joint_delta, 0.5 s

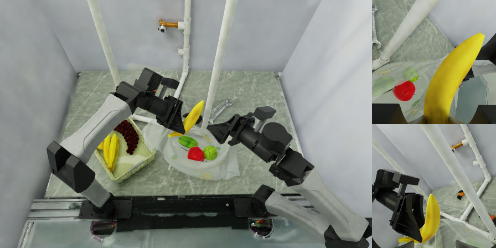R joints 43 39 51 -21 3 36, 190 -104 324, 75 64 -14, 46 -67 -58, 66. L joints -34 91 93 -58 45 -5, 212 14 266, -7 -81 -58, -66 -40 64, 30. Camera -177 18 953, 52 -3 -86, -2 -100 3

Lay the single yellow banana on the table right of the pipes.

R503497493511503507501 L492502518508497497489
